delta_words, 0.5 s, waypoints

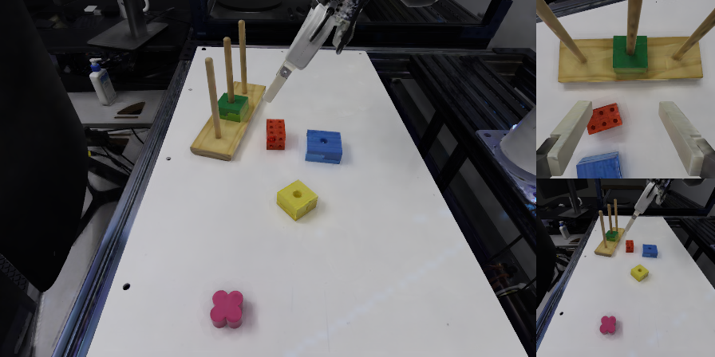R 24 299 549, -46 87 14, 28 -1 96, 78. Camera 416, 2 72 69, 100 -3 0

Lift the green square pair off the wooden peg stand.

R left 55 down 26 away 22 tipnear 1 ccw 1 tipleft 1
